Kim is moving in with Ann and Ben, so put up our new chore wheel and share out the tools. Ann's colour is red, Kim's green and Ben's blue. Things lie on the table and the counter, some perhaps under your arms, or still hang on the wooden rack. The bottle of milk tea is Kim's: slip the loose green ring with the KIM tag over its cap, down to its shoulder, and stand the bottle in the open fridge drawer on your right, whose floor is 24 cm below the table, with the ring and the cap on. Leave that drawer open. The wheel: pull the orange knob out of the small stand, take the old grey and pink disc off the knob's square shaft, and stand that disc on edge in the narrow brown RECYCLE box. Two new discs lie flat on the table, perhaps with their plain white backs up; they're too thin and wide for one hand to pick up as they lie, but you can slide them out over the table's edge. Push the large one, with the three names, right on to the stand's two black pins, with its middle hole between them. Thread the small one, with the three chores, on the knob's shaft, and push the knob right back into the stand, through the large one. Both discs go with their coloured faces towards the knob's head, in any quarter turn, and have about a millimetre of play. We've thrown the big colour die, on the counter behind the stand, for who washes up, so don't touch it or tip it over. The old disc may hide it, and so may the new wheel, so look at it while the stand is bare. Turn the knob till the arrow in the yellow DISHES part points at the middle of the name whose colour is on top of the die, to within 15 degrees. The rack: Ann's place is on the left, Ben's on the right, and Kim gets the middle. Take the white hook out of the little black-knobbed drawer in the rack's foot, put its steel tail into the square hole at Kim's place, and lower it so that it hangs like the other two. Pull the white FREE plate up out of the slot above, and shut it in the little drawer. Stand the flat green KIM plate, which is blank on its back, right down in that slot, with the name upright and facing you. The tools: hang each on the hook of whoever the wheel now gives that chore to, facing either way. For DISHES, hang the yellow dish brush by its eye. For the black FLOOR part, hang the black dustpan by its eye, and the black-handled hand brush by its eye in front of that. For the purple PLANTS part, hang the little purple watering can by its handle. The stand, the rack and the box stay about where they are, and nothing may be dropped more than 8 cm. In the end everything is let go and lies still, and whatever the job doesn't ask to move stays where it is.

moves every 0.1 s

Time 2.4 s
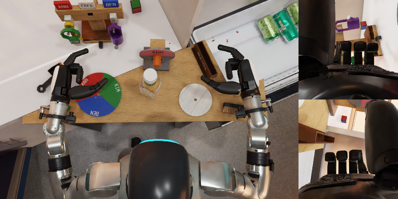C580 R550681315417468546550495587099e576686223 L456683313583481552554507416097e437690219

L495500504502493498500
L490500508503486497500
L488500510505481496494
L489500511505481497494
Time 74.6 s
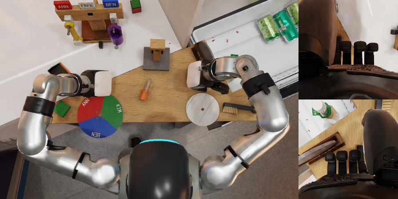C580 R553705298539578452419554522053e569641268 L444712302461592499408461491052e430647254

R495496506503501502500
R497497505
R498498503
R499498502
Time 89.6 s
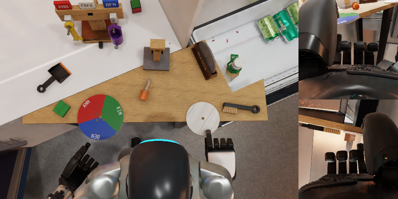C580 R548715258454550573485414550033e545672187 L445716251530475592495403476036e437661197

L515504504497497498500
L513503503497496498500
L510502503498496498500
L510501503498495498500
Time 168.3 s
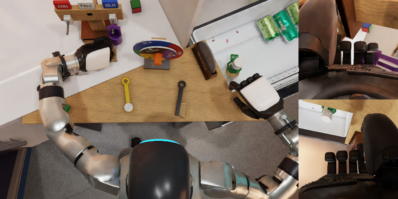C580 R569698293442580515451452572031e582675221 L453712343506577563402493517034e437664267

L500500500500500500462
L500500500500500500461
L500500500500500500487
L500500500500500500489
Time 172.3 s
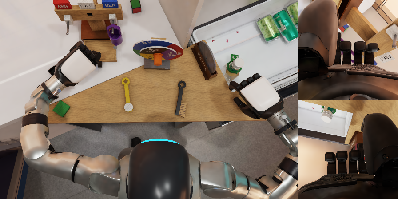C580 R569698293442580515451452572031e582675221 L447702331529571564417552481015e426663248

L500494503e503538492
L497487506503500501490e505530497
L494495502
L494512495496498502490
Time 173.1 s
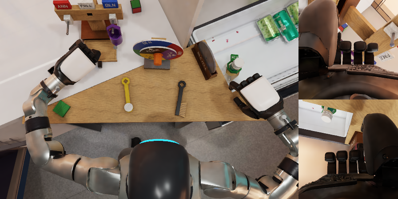C580 R569698293442580515451452572032e582675221 L446700332529570565416551482015e427673247

L500502499
hold
L502501500
hold
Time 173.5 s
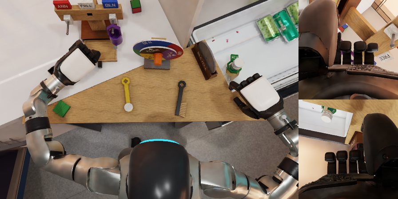C580 R569698293442580515451452572032e582675221 L446700332529570565416551481015e427673246

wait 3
L500500499496494503490
L499500498491488506490
L501494497489485506490
L503488498491484506490
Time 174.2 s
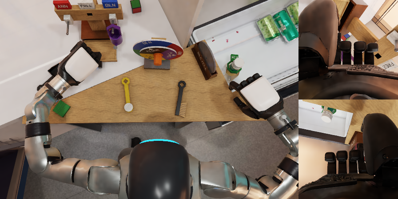C580 R569698293442580515451452572032e582675221 L445703330514580558416541464015e426672242

L502491495490484506490
L500492493490483507490
L497493488490483507490
L496496484490483508490
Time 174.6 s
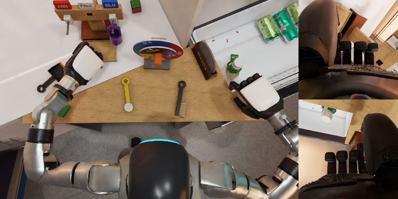C580 R569698293442580515451452572032e582675221 L444703325495588547422526443015e425669237

L493497477490483509490
L490498472490484509490
L487498467491485509490
L487497466493486509490
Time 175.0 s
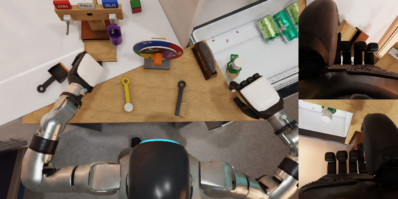C580 R569698293442580515451452572032e582675221 L441705313477593531432507427015e424667232

L488495471495489508490
L487497471495490507490
L485500468495489507490
L485503464494488507490
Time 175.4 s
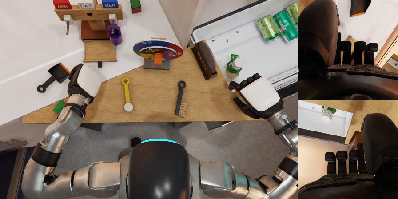C580 R569698293442580515451452572032e582675221 L437706301467592519441496419015e425669226

L489500477497492505490
L490501480497493505490
L490505479497492504490
L490507476496492504490
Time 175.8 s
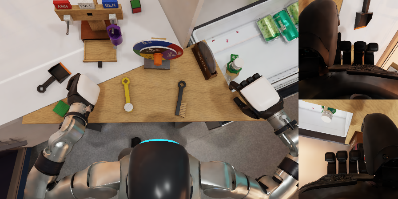C580 R569698293442580515451452572032e582675221 L435707292462592512448490415015e426671221

L491504484497494504490
L491506491498496504490
L492510493499496503490
L493513493499497503490
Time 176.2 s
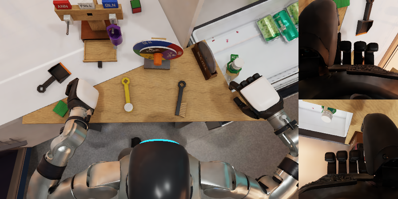C580 R569698293442580515451452572032e582675221 L434708289460591509452487413015e427672219

L495511495499498502490
L496510497
L496511498e504510498
L496513497e504511498
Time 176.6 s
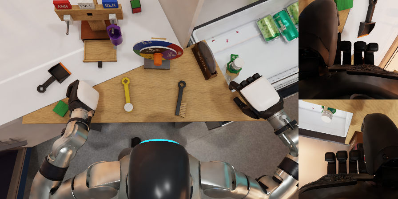C580 R569698293442580515451452572032e582675221 L434711289460591509453488413015e428674218

L496513497
L496512497498499503490
L497509498
L497506498
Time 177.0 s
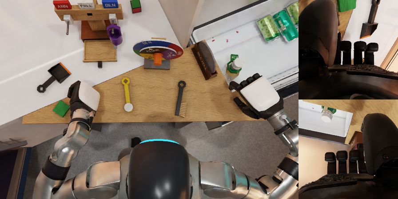C580 R569698293442580515451452572032e582675221 L434713288459591508453486413015e429676218

L497504498
L497503498
L496503498
L497503498
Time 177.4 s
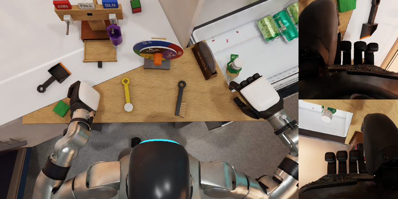C580 R569698293442580515451452572032e582675221 L433713288458590508453486413015e429676218

L497503498
L498502498
L499501499
hold
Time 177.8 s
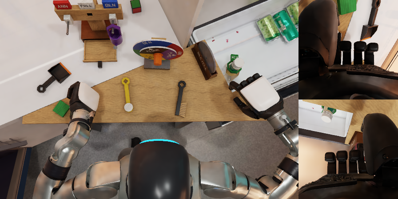C580 R569698293442580515451452572032e582675221 L433714288458590507454485412015e429676217

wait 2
L500500500500500500514
L500500500500500500509
L500500500500500500505
hold
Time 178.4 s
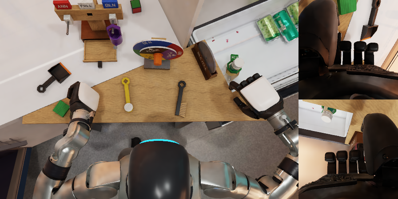C580 R569698293442580515451452572032e582675221 L433714288458590507454485412016e429676217

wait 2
L500499500500500500506
L500498500500500500506
L500498500500500500519
L500498500500500500518
